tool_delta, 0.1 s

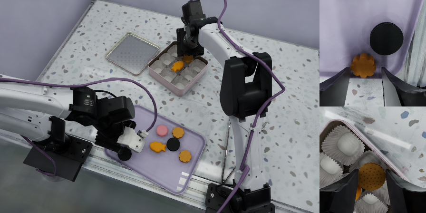R 112 661 566, -2 84 54, 100 0 5, 44. L -151 695 225, 27 95 -12, -39 0 -92, 54. Camera 718, 0 89 45, 100 0 0

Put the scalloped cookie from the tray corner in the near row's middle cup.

R497497510501501499457 L503497510500503501498
